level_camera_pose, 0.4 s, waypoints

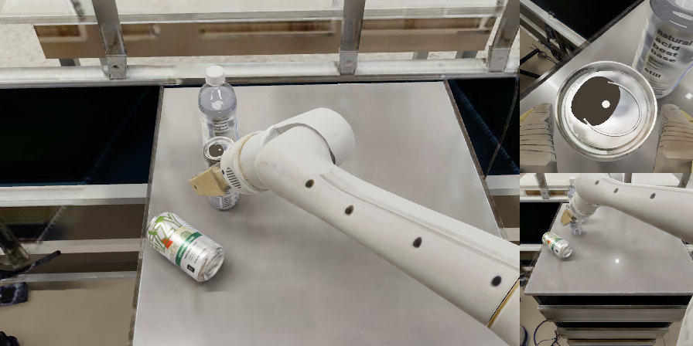R -70 698 576, -50 69 52, 73 0 69, 93. Camera 771, 0 78 63, 100 0 0
R483675394450569552573500569093

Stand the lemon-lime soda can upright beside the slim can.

R486669386450569552572500569098
